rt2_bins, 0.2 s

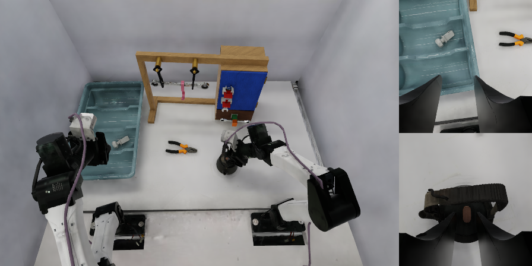R 245 -133 80, 24 71 -67, 95 -30 2, 28. L 190 312 294, 86 -10 -50, -12 -99 0, 46. Camera -167 10 942, 53 -2 -85, -2 -100 1

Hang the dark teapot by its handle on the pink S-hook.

0 124 121 141 134 129 131 66 128 128 128 128 128 128 127
